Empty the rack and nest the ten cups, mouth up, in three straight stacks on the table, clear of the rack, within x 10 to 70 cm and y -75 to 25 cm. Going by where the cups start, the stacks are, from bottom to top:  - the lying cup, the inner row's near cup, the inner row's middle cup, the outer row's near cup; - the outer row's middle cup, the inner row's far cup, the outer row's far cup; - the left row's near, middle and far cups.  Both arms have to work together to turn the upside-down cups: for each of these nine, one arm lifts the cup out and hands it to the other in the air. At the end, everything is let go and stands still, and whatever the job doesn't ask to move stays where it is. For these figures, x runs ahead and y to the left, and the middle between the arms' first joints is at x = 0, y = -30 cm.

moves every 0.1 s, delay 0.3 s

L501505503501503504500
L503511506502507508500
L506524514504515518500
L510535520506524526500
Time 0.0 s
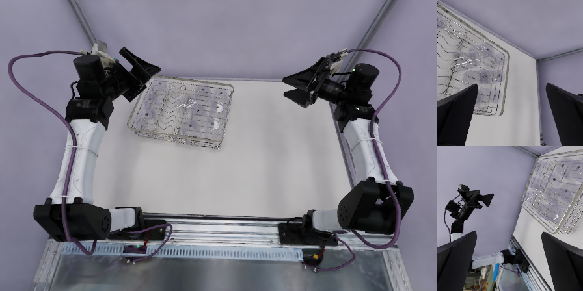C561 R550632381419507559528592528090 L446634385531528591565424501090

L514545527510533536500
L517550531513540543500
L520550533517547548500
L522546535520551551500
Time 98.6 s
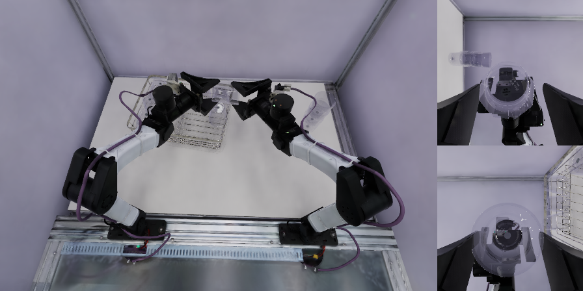C561 R514650390444501583500600499082 L499648386568501574499400503082

R533495501500501493490 L482503495502502505500
R547494501500502486490 L482503495505504508500
R566491501500504474490 L492512501510510518500
R576486502500505464490 L502524506514515527500
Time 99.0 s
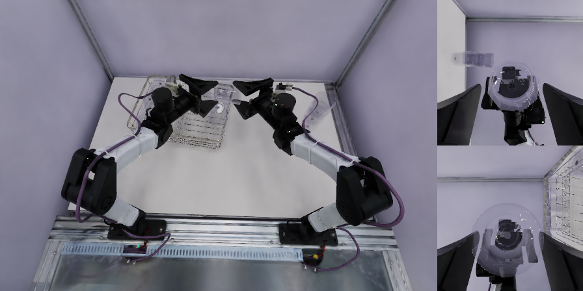C561 R516650391444502583500600498082 L497650386567502574500400503082

R586488504499506453490 L511536514519520538500
R593498503495506445490 L515542521524524546500
R596514504491507438490 L516551523527527553500
R598527504487508434490 L514556522529529557500
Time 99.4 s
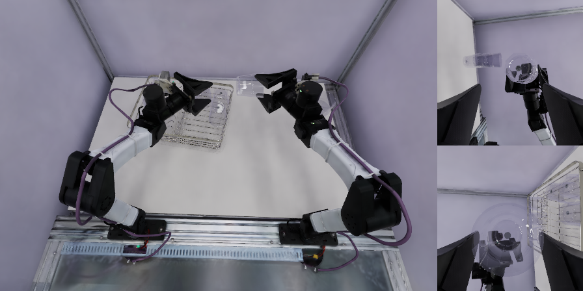C561 R539643395454512588522598498082 L493651387570504571513401492082

R594539507484509434490 L512560521530530559500
R592546509483511434490 L511564520529531561500
R585544508485511440490 L510565516527530559500
R579534508488510444490 L510564513525529557500
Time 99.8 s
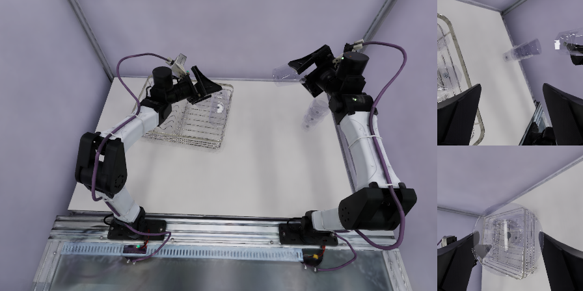C561 R569634399477529593568573493082 L496661397578519560549423460082

R563523506492508456490 L504559510521524550500
R550513506495506465490 L499552510518521545500
R532504504498504477490 L496540507512515533500
R520500503500503485490 L495528504508511524500
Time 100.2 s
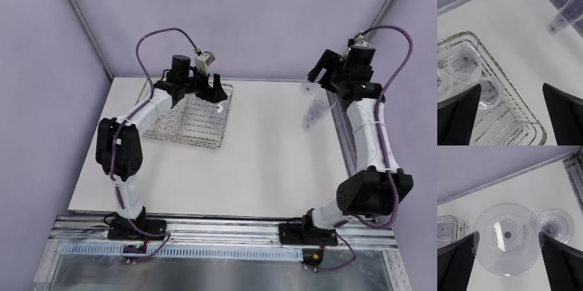C561 R591644402507546588594527478082 L501673405576541550563471428082

R512500503500502491490 L495519500503507515500
R508501502500502495490 L497513499501504509500
R506502502500502496490 L500510499499503506500
R505502502500502497490 L501510498498502504500
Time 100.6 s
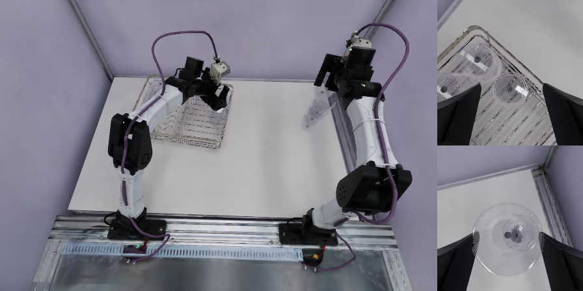C561 R599646402519547586597505475082 L500682408568556547556501417082

R505502502 L502509497497502503500
R503503502 L503509497497502502500
R501503501 L503508497497502502500
R500503500 L502506497498502501500
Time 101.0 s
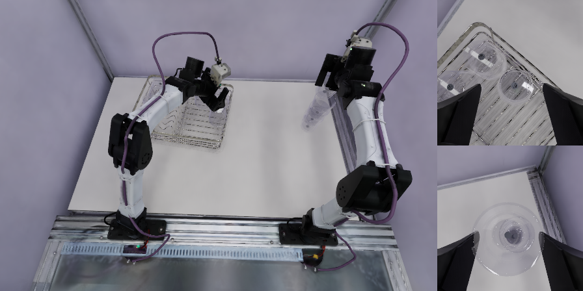C561 R601646403522546586597502474082 L499683409566557548555505417082

R499503500 L501503498
R499503499
R499503499 L501498500
R499503499 L501498500
